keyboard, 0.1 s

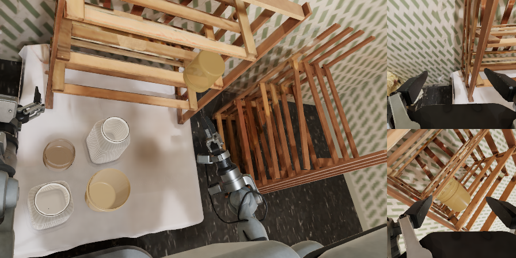R 411 700 400, -53 -17 83, -55 -68 -49, 100. L -117 723 383, -10 29 95, 100 1 10, 100. Camera 1028, 43 81 40, 88 -47 0

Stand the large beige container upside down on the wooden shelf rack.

R> a9 f12 s14 k6 q1 j5
